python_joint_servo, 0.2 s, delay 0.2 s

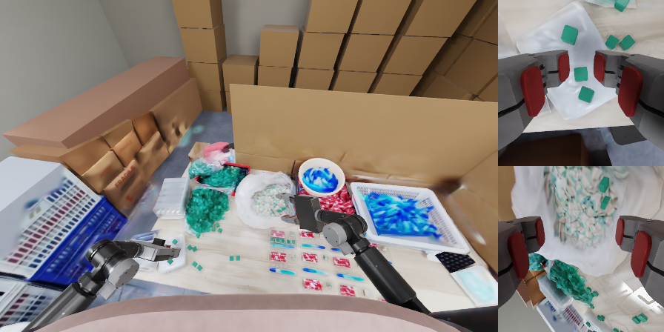R joints -92 104 -113 87 -4 -48 -93, 542 -184 133, 57 37 -73, -72 -21 -66, 105. L joints -71 -85 121 -110 10 75 -18, 348 363 58, 29 -7 -95, -26 -97 -1, 39. Torso joints 249. Base. Camera 79 -1 943, 68 -1 -73, -1 -100 1
right.servo_j([-1.607, 1.817, -1.968, 1.511, -0.074, -0.840, -1.619])
right.gripper.move(0.105)
left.servo_j([-1.244, -1.489, 2.108, -1.921, 0.183, 1.309, -0.310])
left.gripper.move(0.039)
torso.move(0.249)
base.move(0.000, 0.000, 0.000)

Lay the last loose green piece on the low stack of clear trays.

right.gripper.move(0.106)
left.servo_j([-1.248, -1.485, 2.122, -2.008, 0.182, 1.402, -0.310])
left.gripper.move(0.076)
